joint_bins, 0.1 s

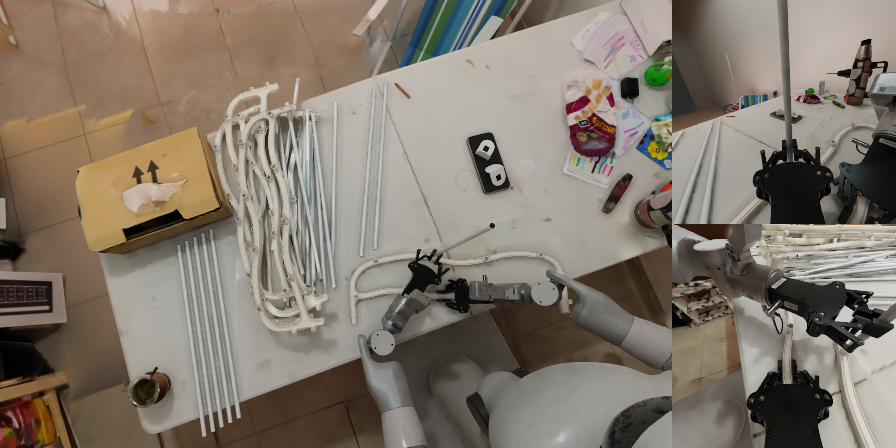R joints -21 28 -27 -103 -1 9 30, 271 -13 16, 39 75 -53, 89 -46 -1, 16. L joints 6 10 20 -74 -9 -26 -45, 373 -32 92, 48 -88 2, -88 -48 -1, 10. Camera 366 258 1231, 17 -9 -98, -46 -89 0

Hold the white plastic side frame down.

128 128 128 128 128 128 128 0 128 128 128 128 128 128 128 107
